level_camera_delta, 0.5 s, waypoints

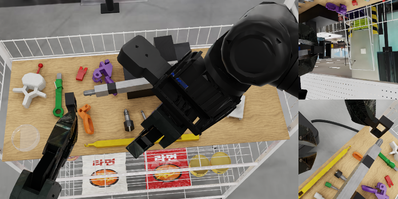R -24 640 210, -42 91 -3, 58 30 76, 11. L -140 586 239, 35 -2 94, 7 -100 -5, 15. Camera 774, 0 90 43, 100 0 0

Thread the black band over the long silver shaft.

R500500500500500500499 L507495512498502492485
